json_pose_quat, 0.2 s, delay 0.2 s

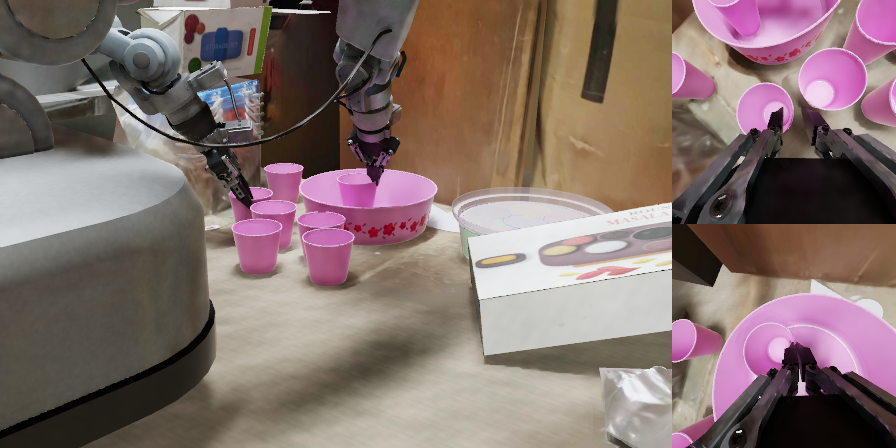R 596 45 74, 43 28 -86, 34 -93 -14, 4. L 361 134 68, 46 -23 -86, -64 -76 -14, 25. Camera -413 -821 451, 68 66 -33, 69 -72 0
{"right": {"position": [0.596, 0.045, 0.074], "rotation": [0.110, -0.952, -0.148, -0.243], "gripper": 0.004}, "left": {"position": [0.361, 0.134, 0.068], "rotation": [0.025, 0.899, -0.348, 0.265], "gripper": 0.025}}

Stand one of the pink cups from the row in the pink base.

{"right": {"position": [0.595, 0.046, 0.073], "rotation": [0.111, -0.952, -0.150, -0.242], "gripper": 0.024}, "left": {"position": [0.361, 0.134, 0.069], "gripper": 0.000}}
